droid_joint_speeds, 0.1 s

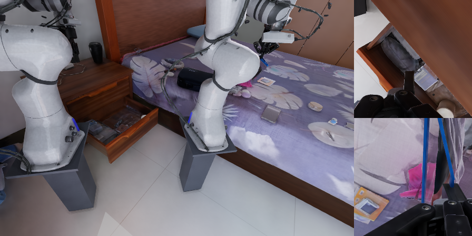R joints -69 -20 13 -151 16 149 -47, 277 -700 618, 24 -23 -94, 39 91 -12, 2. L joints 9 14 -6 -124 -3 117 92, 463 313 486, -34 -8 -94, 94 0 -34, 66. Camera -524 7 895, 73 -24 -64, -22 -97 12

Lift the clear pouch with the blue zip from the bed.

[0.18, -0.10, 0.08, -0.08, 0.08, -0.02, -0.12, 1.00, 0.00, 0.00, 0.00, 0.00, 0.00, 0.00, 0.00, 0.26]
